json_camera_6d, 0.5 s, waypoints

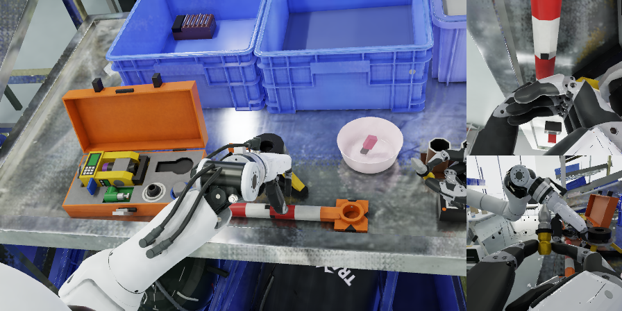R 269 30 679, -99 3 11, 6 -69 72, 12, tips 14 107 190, 12 151 198, -3 112 149, -21 118 147, -39 122 154. L 92 79 842, 65 63 42, 20 -68 70, 27, tips 74 110 180, 67 163 186, 66 116 142, 83 113 134, 100 129 128. Camera 721, -19 -66 -72
{"right": {"position": [0.269, 0.030, 0.679], "rotation": [-0.093, -0.723, -0.685, 0.061, -0.690, 0.721], "gripper": 0.012, "thumb": [0.014, 0.107, 0.190], "index": [0.012, 0.151, 0.198], "middle": [-0.003, 0.112, 0.149], "ring": [-0.021, 0.118, 0.147], "little": [-0.039, 0.122, 0.154]}, "left": {"position": [0.092, 0.079, 0.842], "rotation": [-0.729, 0.375, 0.572, 0.200, -0.683, 0.702], "gripper": 0.027, "thumb": [0.074, 0.110, 0.180], "index": [0.067, 0.163, 0.186], "middle": [0.066, 0.116, 0.142], "ring": [0.083, 0.113, 0.134], "little": [0.100, 0.129, 0.128]}}

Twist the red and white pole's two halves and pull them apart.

{"right": {"position": [0.270, 0.030, 0.679], "rotation": [-0.091, -0.724, -0.683, 0.063, -0.689, 0.722], "gripper": 0.000, "thumb": [0.014, 0.107, 0.190], "index": [0.012, 0.151, 0.198], "middle": [-0.003, 0.112, 0.149], "ring": [-0.021, 0.118, 0.147], "little": [-0.039, 0.122, 0.154]}, "left": {"position": [0.101, 0.100, 0.860], "rotation": [-0.728, 0.366, 0.579, 0.209, -0.687, 0.696], "gripper": 0.034, "thumb": [0.074, 0.110, 0.180], "index": [0.067, 0.163, 0.186], "middle": [0.066, 0.116, 0.142], "ring": [0.083, 0.113, 0.134], "little": [0.100, 0.129, 0.128]}}
